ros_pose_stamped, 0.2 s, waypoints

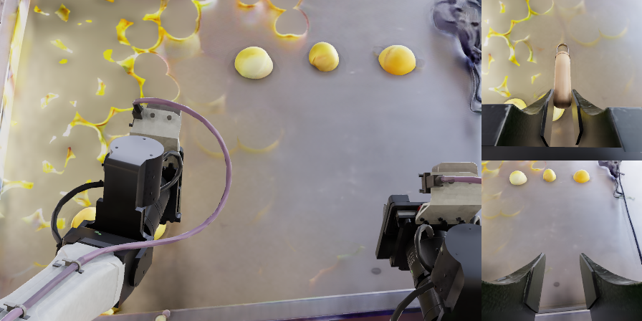R 412 -228 149, 98 1 -22, 1 -100 0, 48. L 484 95 103, 87 -11 -48, -15 -99 -3, 23. Camera -1 1 852, 57 -2 -82, -1 -100 2
right_pose: {position: {x: 0.4116, y: -0.2280, z: 0.1487}, orientation: {x: -0.781, y: -0.002, z: -0.625, w: 0.003}}
right_gripper: {position: 0.0478}
left_pose: {position: {x: 0.4845, y: 0.0946, z: 0.1028}, orientation: {x: 0.857, y: -0.072, z: 0.509, w: 0.024}}
left_gripper: {position: 0.0232}

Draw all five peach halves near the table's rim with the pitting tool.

right_pose: {position: {x: 0.4115, y: -0.2281, z: 0.1488}, orientation: {x: -0.780, y: -0.002, z: -0.626, w: 0.003}}
right_gripper: {position: 0.0474}
left_pose: {position: {x: 0.5216, y: 0.0797, z: 0.1172}, orientation: {x: 0.816, y: -0.018, z: 0.578, w: 0.006}}
left_gripper: {position: 0.0000}
